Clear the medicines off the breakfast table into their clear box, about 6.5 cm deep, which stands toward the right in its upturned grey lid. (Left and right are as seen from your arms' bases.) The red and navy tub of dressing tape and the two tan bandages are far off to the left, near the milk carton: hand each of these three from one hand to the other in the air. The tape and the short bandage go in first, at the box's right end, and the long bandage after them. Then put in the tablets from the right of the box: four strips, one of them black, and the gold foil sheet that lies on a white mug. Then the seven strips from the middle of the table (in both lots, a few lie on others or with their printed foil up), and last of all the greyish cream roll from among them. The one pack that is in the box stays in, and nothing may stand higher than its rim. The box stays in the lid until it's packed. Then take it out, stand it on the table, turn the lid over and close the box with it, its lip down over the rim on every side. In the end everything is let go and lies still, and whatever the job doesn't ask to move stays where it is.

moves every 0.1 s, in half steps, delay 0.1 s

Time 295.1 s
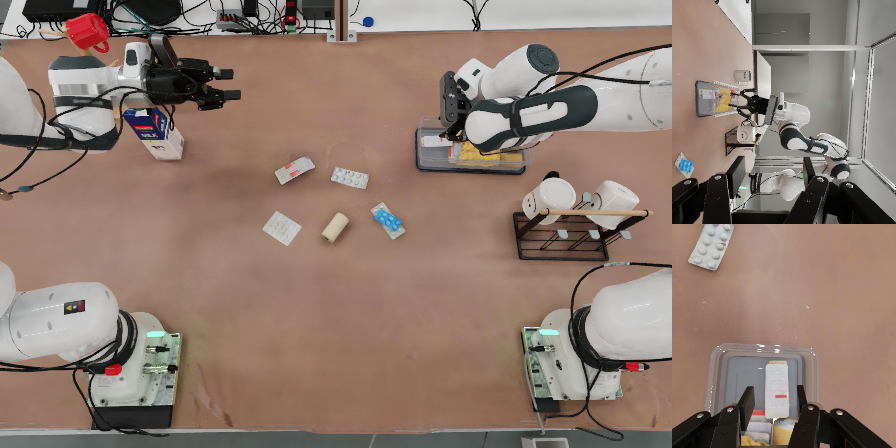C569 R565729407472593523499476597044e627596313 L442670394600500503500400500061e368591302

R448482456492516491500
R442478455492518491500
R452476467494514493500
R446476466494514493500
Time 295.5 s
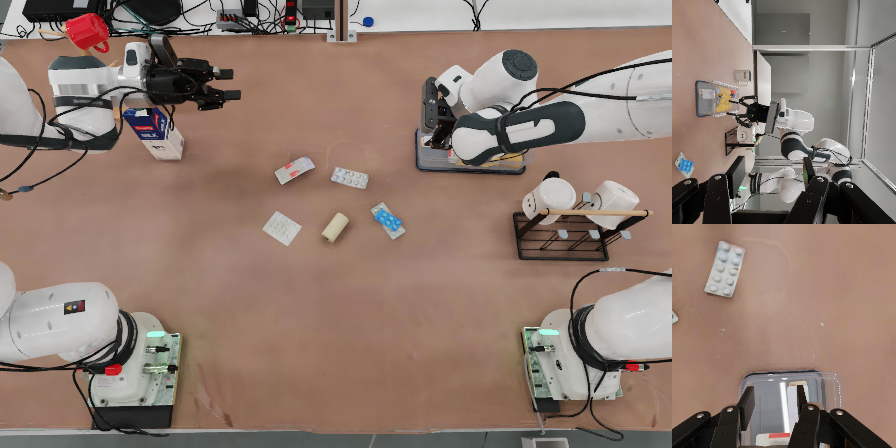C569 R554727398475594521505480598044e622594309 L442670394600500503500400500061e368591302

R444478467492516491500
R434482465492518491500
R444484475494516493500
R441490473494514493500
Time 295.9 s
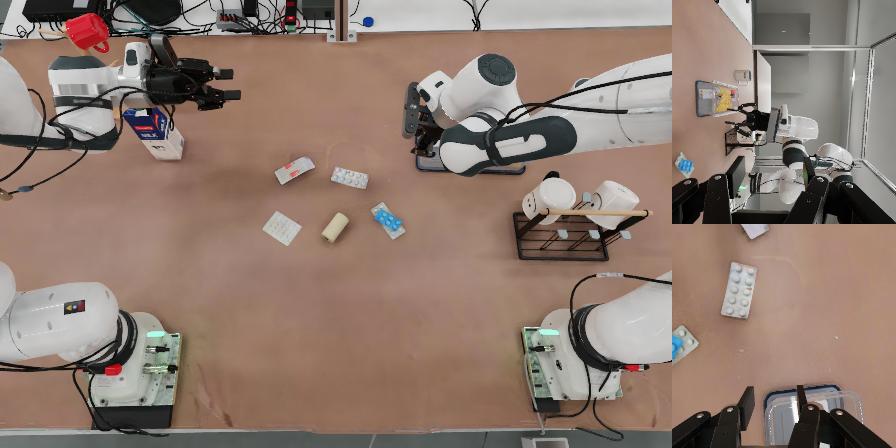C569 R544725391478596519510483598044e618593306 L442670394600500503500400500061e368591302

R439496472494516491500
R430500469492518491500
R440502478494514493500
R434510479494514493500
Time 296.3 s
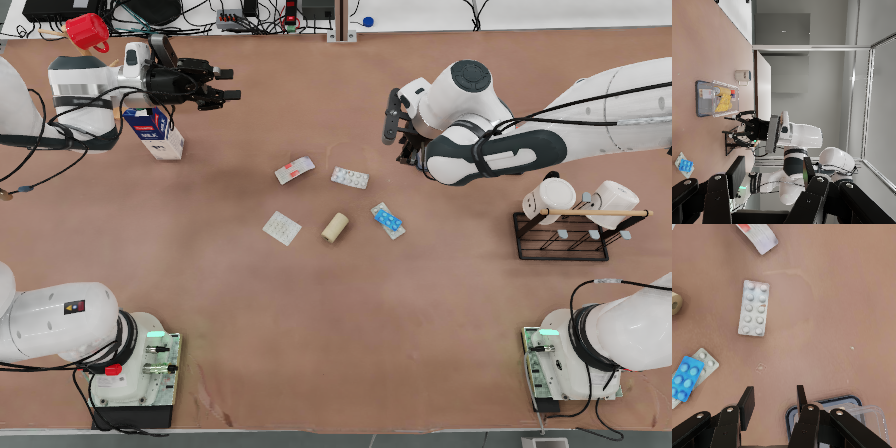C569 R536724385480596518515485598044e615593305 L442670394600500503500400500061e368591302

R432518479494516491500
R422526477494518491500
R432524485494514493500
R429524484494514493500
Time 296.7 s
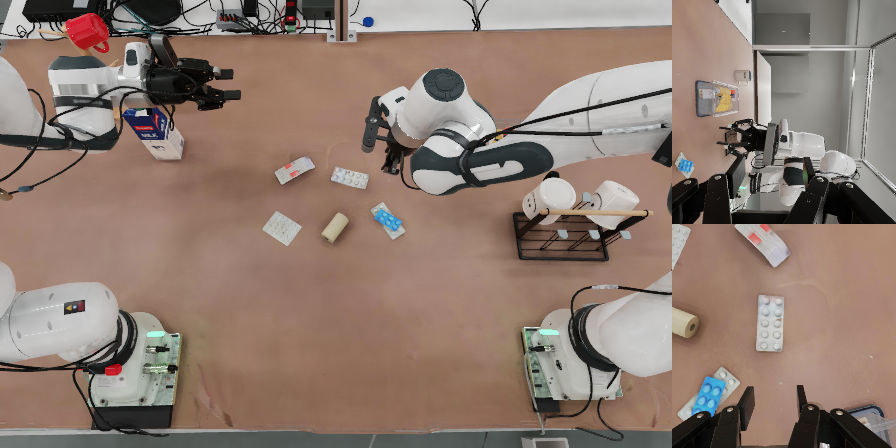C569 R525725378484597515521488597044e611595305 L442670394600500503500400500061e368591302

R427524484494516493500
R420526480494518491500
R432522485496514493500
R429524482496514491500
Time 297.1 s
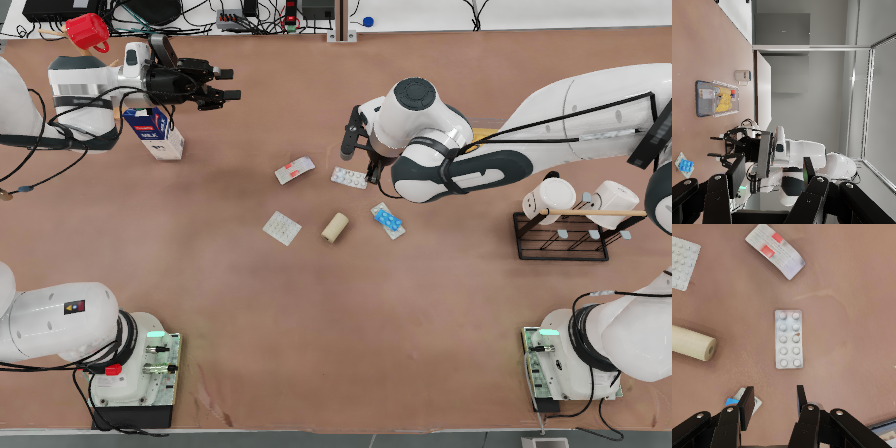C569 R515727372486598513526492596045e606598307 L442670394600500503500400500061e368591302

R427524482496516491500
R420526478496518491500
R432522487498514492500
R429524484498514490500
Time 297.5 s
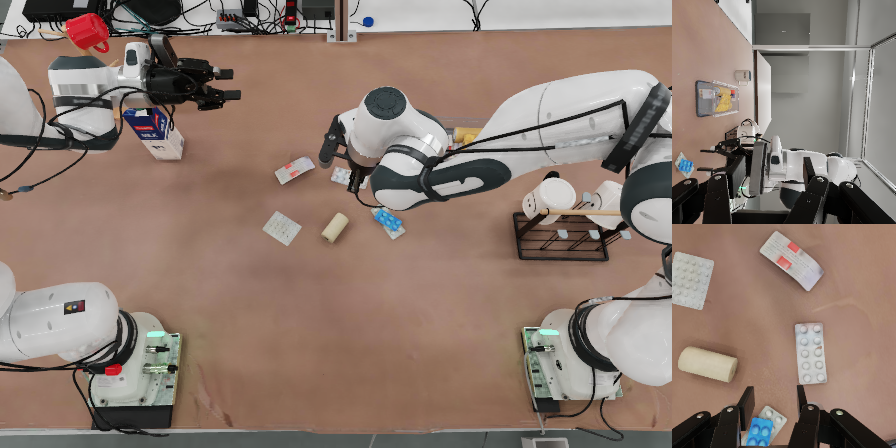C569 R505729365488599510531494595045e600601308 L442670394600500503500400500061e368591302

R427526484498516490500
R418528478496518491500
R430524486498514492500
R427528484498514490500
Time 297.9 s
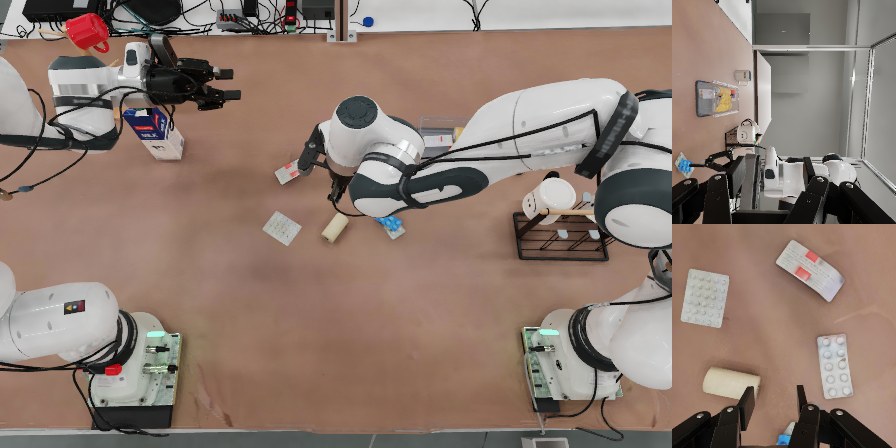C569 R495731359491599507536497593045e594606309 L442670394600500503500400500061e368591302

R425528483498516490500
R418528478498518490500
R430526486500516492500
R427528482500516492500
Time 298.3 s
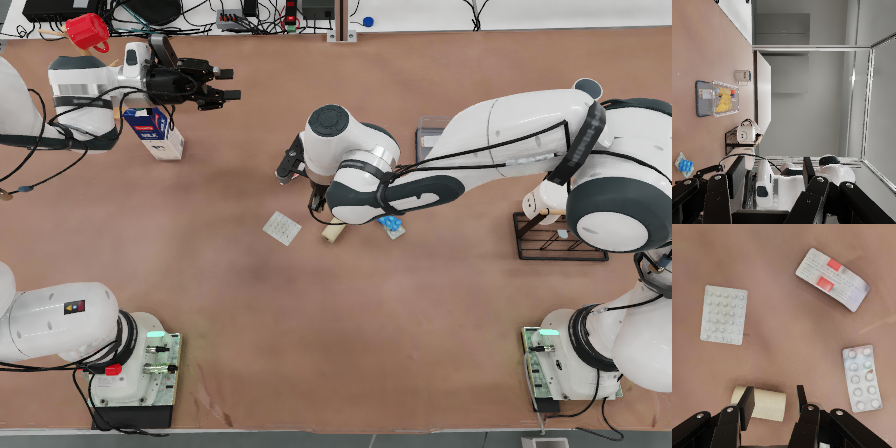C569 R485733354493600504541499591045e587611309 L442670394600500504500400500061e368591302

R425530481500516490500
R420530478498516490500
R427526482498514490500
R432526485500514492500
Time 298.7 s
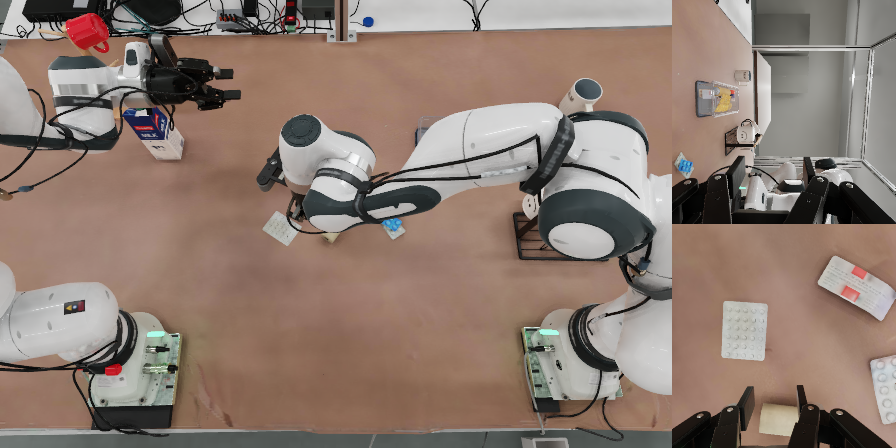C569 R475735348495600502546501589045e581618309 L442670394600500504500400500061e368591302

R441526490500514492500
R449524492500514492500
R456522493501512494500
R460520494501512494500
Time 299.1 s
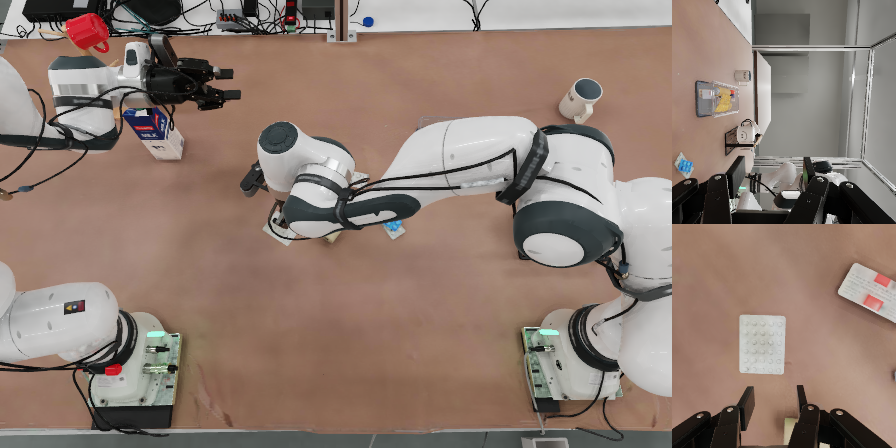C569 R468737345497600500549501587045e575624309 L442670394600500504500400500061e368591302

R466518495501510494500
R473518495501510494500
R475516497501510494500
R477516497501510494500
